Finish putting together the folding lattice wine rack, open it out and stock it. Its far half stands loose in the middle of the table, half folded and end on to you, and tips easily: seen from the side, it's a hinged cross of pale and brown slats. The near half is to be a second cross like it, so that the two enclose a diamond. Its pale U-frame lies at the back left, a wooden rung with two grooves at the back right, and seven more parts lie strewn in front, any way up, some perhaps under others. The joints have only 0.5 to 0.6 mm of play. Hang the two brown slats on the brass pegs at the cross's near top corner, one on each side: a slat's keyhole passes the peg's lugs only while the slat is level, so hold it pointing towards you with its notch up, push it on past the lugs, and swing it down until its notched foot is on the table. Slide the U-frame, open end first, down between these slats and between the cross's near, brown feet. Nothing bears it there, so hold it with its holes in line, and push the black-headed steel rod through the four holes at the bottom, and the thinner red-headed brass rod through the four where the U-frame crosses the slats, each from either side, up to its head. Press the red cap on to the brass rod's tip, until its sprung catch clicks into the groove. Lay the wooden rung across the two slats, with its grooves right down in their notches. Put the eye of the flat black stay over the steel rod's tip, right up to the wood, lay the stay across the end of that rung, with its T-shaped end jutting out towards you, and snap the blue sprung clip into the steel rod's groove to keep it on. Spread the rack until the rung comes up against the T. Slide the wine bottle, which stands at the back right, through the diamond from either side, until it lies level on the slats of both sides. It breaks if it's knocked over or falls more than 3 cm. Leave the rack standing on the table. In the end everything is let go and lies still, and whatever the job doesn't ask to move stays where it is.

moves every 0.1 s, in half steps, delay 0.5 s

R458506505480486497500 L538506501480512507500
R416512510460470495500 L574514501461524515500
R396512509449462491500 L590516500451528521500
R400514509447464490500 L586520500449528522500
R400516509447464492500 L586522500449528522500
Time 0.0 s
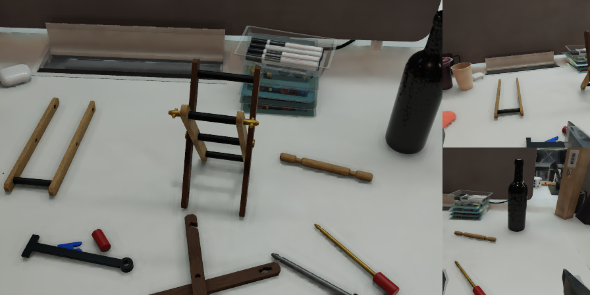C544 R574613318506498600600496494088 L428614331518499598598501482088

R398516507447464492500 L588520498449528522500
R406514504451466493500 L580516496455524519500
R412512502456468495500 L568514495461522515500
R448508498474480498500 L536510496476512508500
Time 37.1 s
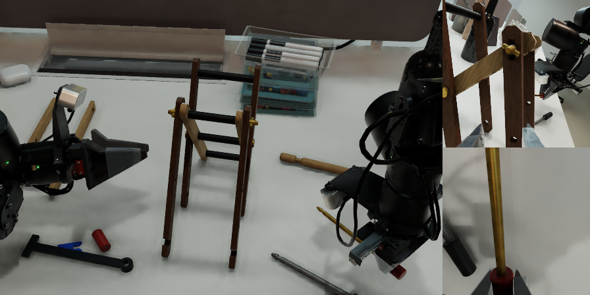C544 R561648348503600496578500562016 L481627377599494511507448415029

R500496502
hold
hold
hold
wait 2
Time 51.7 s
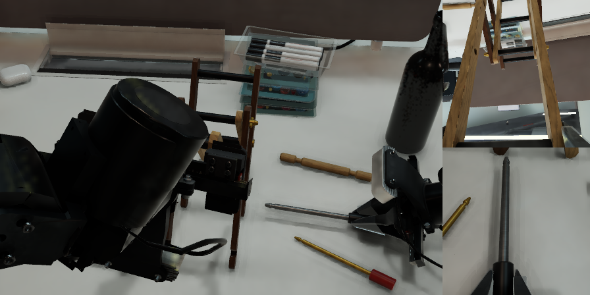C544 R555654374420556523519488597016 L496589347521547586403496525080

L505528518
L505530520
L505528520
L507526518
L505514512
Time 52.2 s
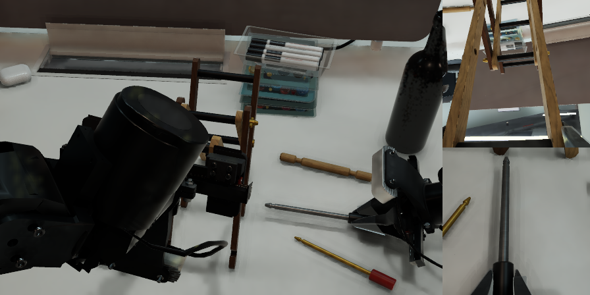C544 R555654374420556523519488597016 L496592348520547586403496525080

L505512510
L505512510
L503514510
L502508506
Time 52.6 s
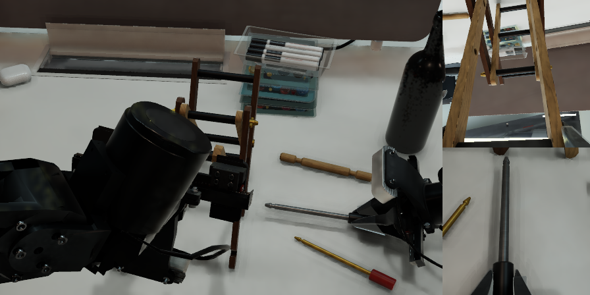C544 R555654374420556523519488597016 L497599352520547586403496525080

L502506506
L502508506
L503512508
L503512508
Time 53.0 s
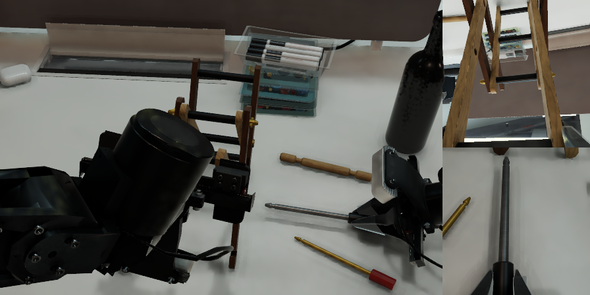C544 R555654374420556523519488597016 L497602354521547586403496525080

L502506504
hold
hold
hold
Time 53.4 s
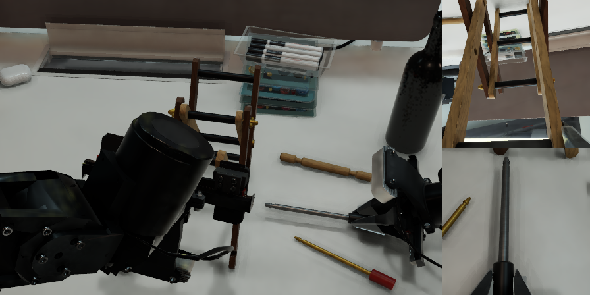C544 R555654374420556523519488597016 L497604356520547586403496525080

hold
R494500500498500500490 L502504504502502500490
R490498501 L502508506
R484498501496500500490 L505510508
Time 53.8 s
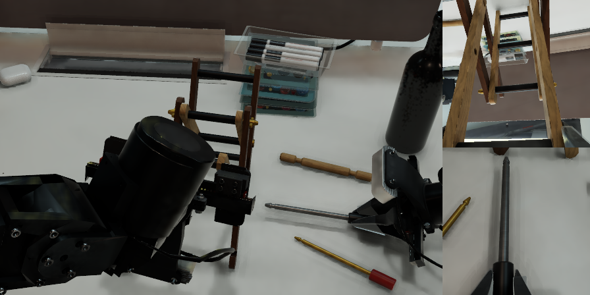C544 R555654374420556523519488597016 L498605356520547586403496525080

R484498503494500500490 L504510506
R484498503 L502506504
R486500503494500498490
R486500503 L498500502
R488500503 L496502500
R492502503496502498490
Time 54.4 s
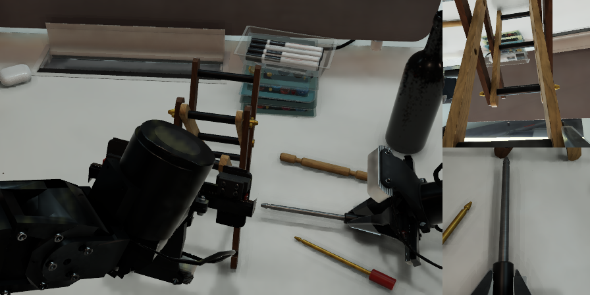C544 R553654374420556521519489598016 L498607357521546586404496526080

R494502504
R494502504 L500498502
R492502505 L500502504
R492502503 L502508506502498496490
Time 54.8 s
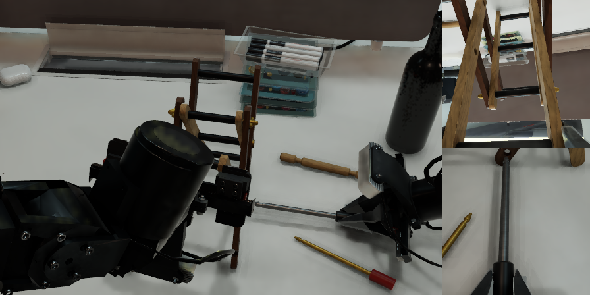C544 R550654374419556520518492598016 L498608358521546586404496526080

R492502503498500496490 L503512508500496496490
R496502502 L503516510498492496490
L503516508498488494490
L500506506500490494490
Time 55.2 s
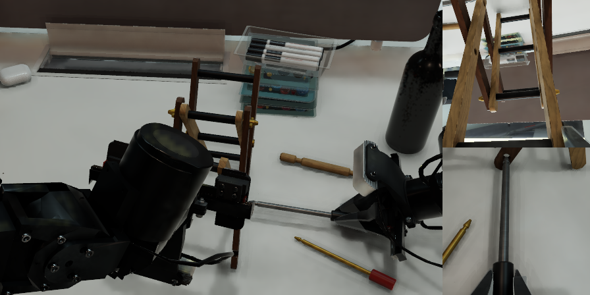C544 R549654374419556519519493598016 L498608358521546586404496526080

L500504506502492496490
L501506508502492496490
L501510510500494496490
L501508510
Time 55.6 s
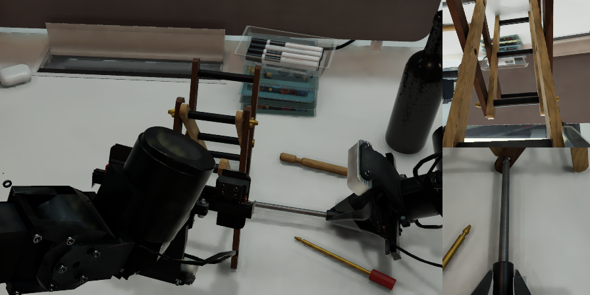C544 R547654374419556519518494598016 L498610359520546586403497525080

L501508510
L503508510
L502506506
L502504502
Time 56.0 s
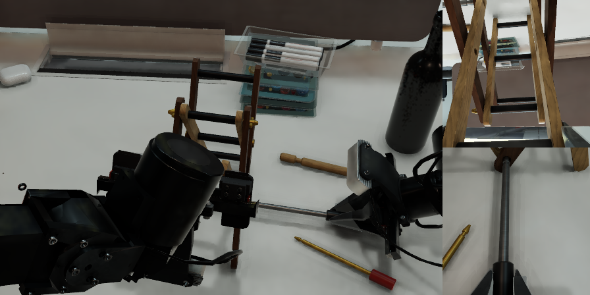C544 R547654374420556519518494598016 L498613360518546587402499520080

hold
hold
hold
hold
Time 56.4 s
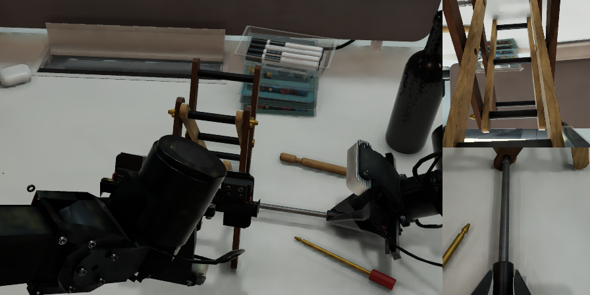C544 R547654375420557519518494598016 L498614361517546587402500519080

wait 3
R496498500
R490498503498500502490
R486500503
R484500503496500502490
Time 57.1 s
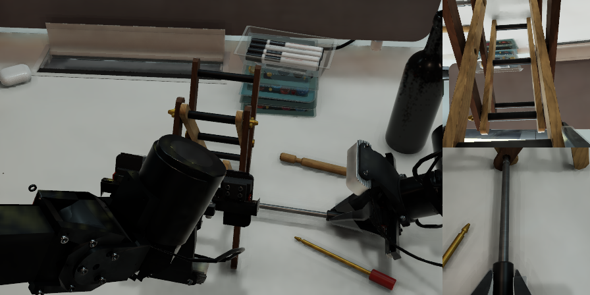C544 R547654375420557519519494598016 L498615362517546587402500519080

R486500503
R486500503
R486500505498500500490
R484500505
R488500503
R490502503498500502490
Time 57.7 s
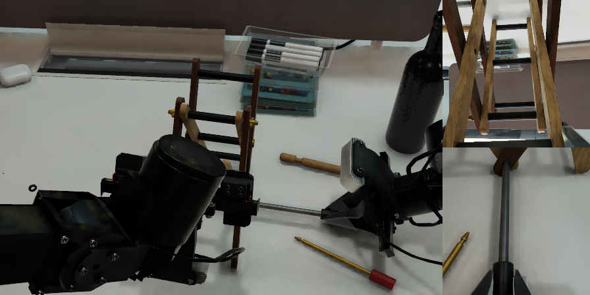C544 R545654375420557518519496598016 L498615362517546587402500519080

R488502505
R488500503
R486500503
R486500505
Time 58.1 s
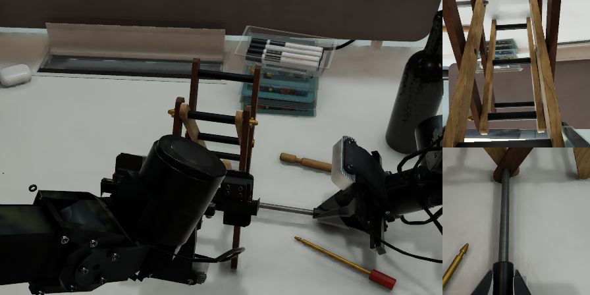C544 R542654375419557517518497598016 L498615362517546587402500519080

R488500503
R488500503498500500490
R488500503
R488500503
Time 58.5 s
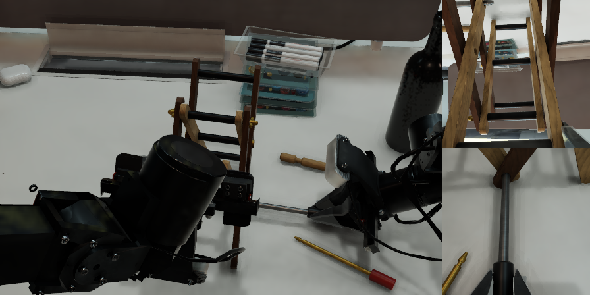C544 R540654376419557516518499598016 L498615362517546587402500519080

R488500505
R486500505
R486500505
R486500505
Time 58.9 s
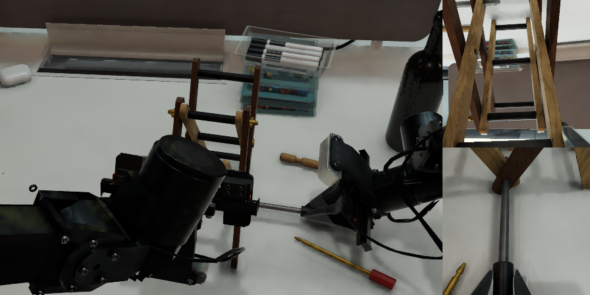C544 R538654376419557515518500598016 L498615362517546587402500519080

R486502505
R490502505
R488500503500500500490
R488500503
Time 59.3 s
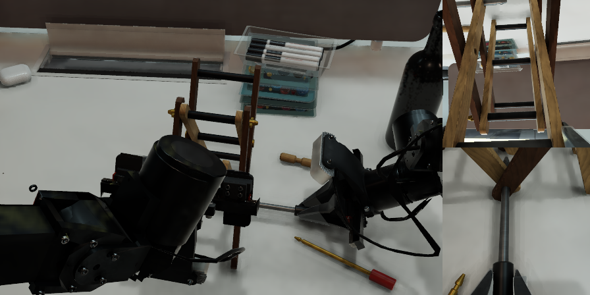C544 R536654377419557515518500598016 L498615362517546587402500519080

R488502505
R486500505
R484500505500500502490
R488500505
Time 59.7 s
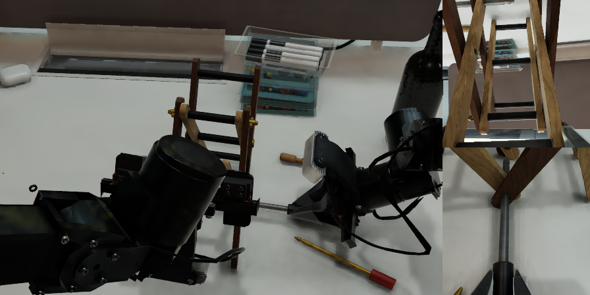C544 R533654377419557515518500598016 L498615362517546587402500519080

R488500505
R486500505
R484500505500500500490
R484500505
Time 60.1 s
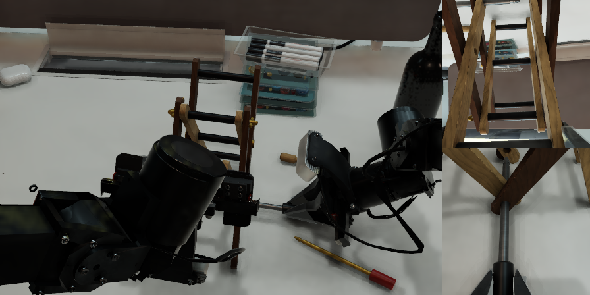C544 R531654377419557515518501598016 L498615362517546587402500519080

R490500505
R496502502
hold
hold
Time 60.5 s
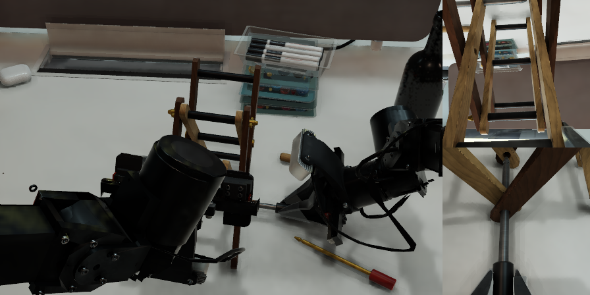C544 R529654378419557514519502598016 L498615362517546587402500519080

hold
hold
R498502502
hold
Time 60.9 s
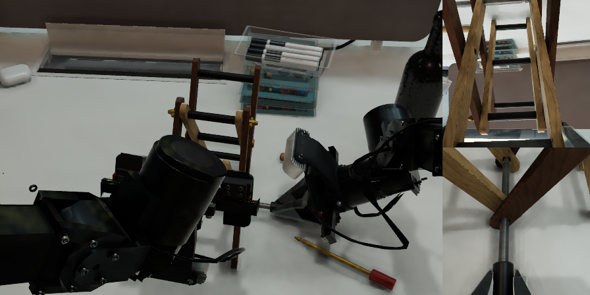C544 R527654378419557514519503598016 L498615362517546587402500519080

hold
hold
R486500503
R484500503
R486500503
